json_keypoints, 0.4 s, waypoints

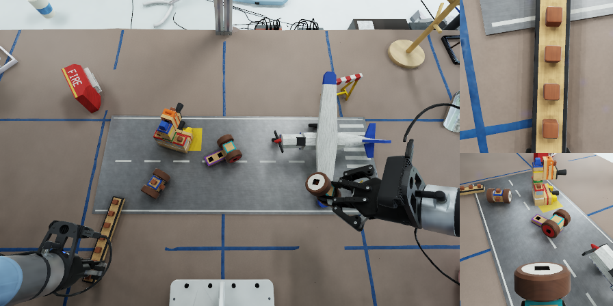R 325 -240 171, 30 62 -73, 90 -44 -1, 32. L 167 335 15, 1 0 -100, -19 -98 0, 32. Camera 226 -18 691, 35 -1 -94, -1 -100 1
{"right": {"points": [289.3, -314.3, 257.9, 301.7, -228.5, 170.9, 348.3, -251.3, 170.6]}, "left": {"points": [165.9, 334.7, 135.3, 161.7, 309.5, 15.3, 171.4, 360.4, 15.4]}}

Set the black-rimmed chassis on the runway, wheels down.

{"right": {"points": [286.2, -233.4, 269.3, 312.8, -133.3, 207.9, 330.9, -141.4, 205.7]}, "left": {"points": [190.4, 336.8, 216.1, 197.2, 296.1, 102.9, 198.7, 315.5, 97.9]}}
